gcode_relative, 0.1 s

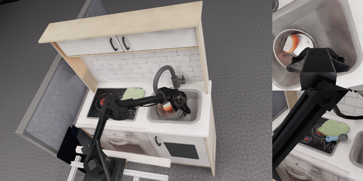R 315 -277 -11, 6 8 -100, -39 -92 -9, 39. Camera -183 -507 896, 51 41 -76, 25 -91 -32

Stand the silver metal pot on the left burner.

G91 G1 X0.2 Y-0.1 Z-0.9 A0.0 B0.0 C0.0 S38.2
